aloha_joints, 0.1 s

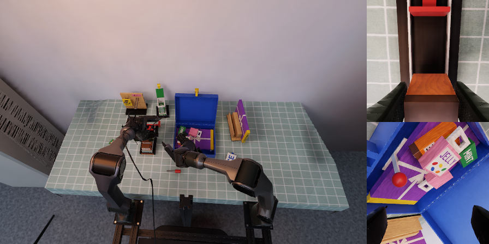R joints 64 113 -78 -49 61 -37, 300 10 125, 64 -18 -75, 65 64 41, 81. L joints -8 100 -62 -3 48 -8, 332 242 87, 13 -1 -99, 0 -100 1, 44. Camera -126 20 1053, 50 3 -86, 2 -100 -2
[-0.145, 1.743, -1.074, -0.047, 0.834, -0.140, 0.45, 1.119, 1.968, -1.367, -0.849, 1.065, -0.639, 0.83]

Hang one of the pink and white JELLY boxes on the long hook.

[-0.146, 1.745, -1.076, -0.043, 0.836, -0.148, 0.40, 1.081, 1.987, -1.407, -0.803, 1.065, -0.466, 0.83]
